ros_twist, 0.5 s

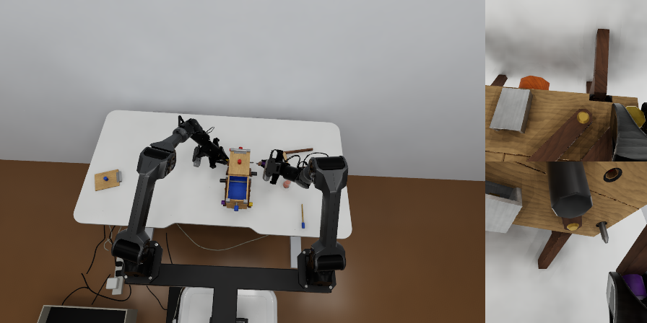R 422 -121 111, 49 66 -57, 83 -15 53, 16. L 434 50 96, -8 -62 -78, 100 -1 -9, 16. Camera -146 -27 1200, 47 0 -89, 5 -100 2

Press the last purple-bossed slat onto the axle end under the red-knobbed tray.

right_twist: {linear: {x: 0.008, y: 0.023, z: -0.028}, angular: {x: 0.06, y: -0.11, z: 0.20}}
right_gripper: {position: 0.000}
left_twist: {linear: {x: 0.000, y: 0.000, z: 0.000}, angular: {x: 0.00, y: 0.00, z: 0.00}}
left_gripper: {position: 0.000}
